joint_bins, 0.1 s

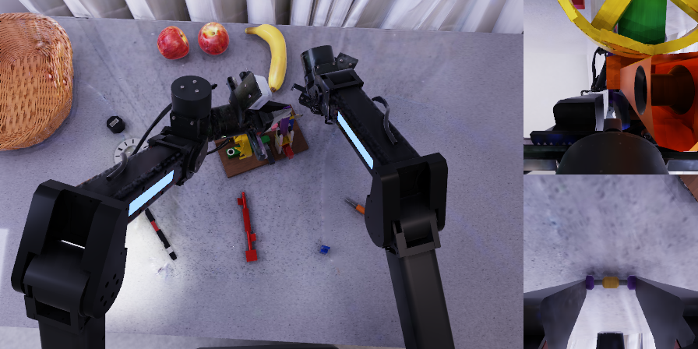R joints 12 157 131 -41 21 38, 595 -179 14, 42 -25 -87, 50 87 -1, 48. L joints -19 133 82 29 50 17, 496 -56 169, 32 -92 -25, 95 32 1, 6. Camera 156 -5 766, 34 -1 -94, -3 -100 0

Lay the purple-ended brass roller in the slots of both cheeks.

129 117 123 127 127 126 102 128 128 128 128 128 128 0
